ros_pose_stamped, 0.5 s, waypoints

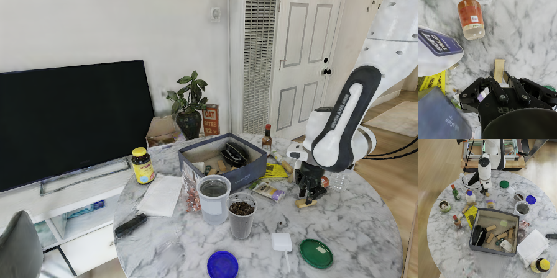R 429 -63 30, 2 1 -100, -87 50 -1, 35. Camera 247 571 577, 66 -60 -45, -69 -72 -5
pose: {position: {x: 0.4289, y: -0.0631, z: 0.0298}, orientation: {x: -0.499, y: 0.866, z: -0.001, w: 0.009}}
gripper: {position: 0.0350}

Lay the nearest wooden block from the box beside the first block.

pose: {position: {x: 0.4893, y: -0.0515, z: 0.1339}, orientation: {x: -0.548, y: 0.837, z: 0.003, w: 0.000}}
gripper: {position: 0.0548}
